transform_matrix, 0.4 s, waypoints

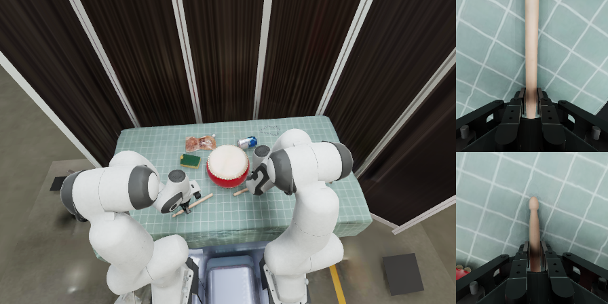R 424 -203 25, 4 -8 -100, -93 -36 -1, 15. L 302 209 25, -4 8 -100, -88 -47 0, 15. Camera -130 -13 1152, 56 -2 -83, -6 -100 -2
right matrix: 0.361 -0.932 0.039 0.424 -0.928 -0.363 -0.081 -0.203 0.089 -0.007 -0.996 0.025; gripper: 0.015
left matrix: 0.467 -0.883 -0.044 0.302 -0.880 -0.469 0.078 0.209 -0.089 0.002 -0.996 0.025; gripper: 0.015

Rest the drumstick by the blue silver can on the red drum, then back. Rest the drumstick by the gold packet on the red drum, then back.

right matrix: 0.355 -0.934 0.036 0.425 -0.931 -0.357 -0.083 -0.203 0.091 -0.004 -0.996 0.026; gripper: 0.042
left matrix: 0.467 -0.883 -0.049 0.302 -0.879 -0.470 0.083 0.209 -0.096 0.005 -0.995 0.026; gripper: 0.042
